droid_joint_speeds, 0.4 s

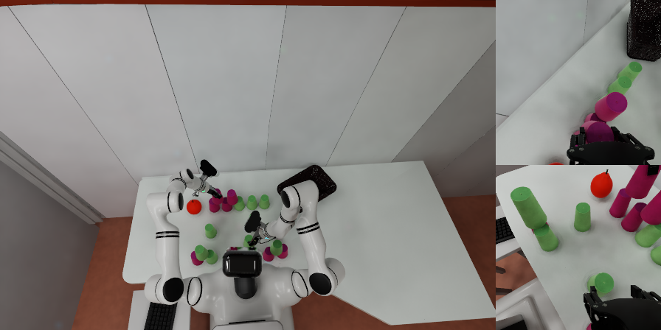R joints 117 85 -37 115 155 21 162, 275 -38 138, 19 35 -92, 86 -50 -1, 61. L joints -101 -79 44 -53 -25 -39 67, 494 130 189, 25 -30 -92, -77 -64 0, 45. Camera -153 -14 1431, 54 -2 -84, -6 -100 -2

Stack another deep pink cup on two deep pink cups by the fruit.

[-0.04, 0.12, -0.01, -0.06, 0.03, 0.07, 0.00, 0.00, 0.07, -0.08, -0.01, 0.12, 0.01, -0.01, -0.01, 0.42]
